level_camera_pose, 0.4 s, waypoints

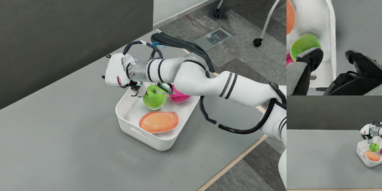R -35 685 553, 21 92 34, -86 1 51, 39, tips 30 36 156, 27 100 164, 8 64 88, -10 70 89, -30 71 85. Camera 766, 0 79 61, 100 0 0
R491671388521592534414501551039t500500500i500500500m500500500r500500500l500500500

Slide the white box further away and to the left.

R491672388521592534414501551000t497517497i498481495
